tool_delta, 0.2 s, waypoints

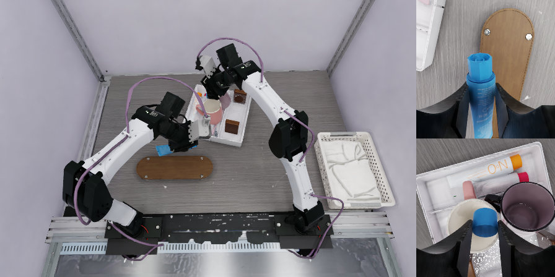R -9 786 659, -61 71 36, 49 -2 87, 27. L -99 803 430, 50 86 13, 9 10 -99, 29. Camera 960, -2 87 50, 100 3 0

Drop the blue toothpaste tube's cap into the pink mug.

R503492505502500503473 L482522506481496494471
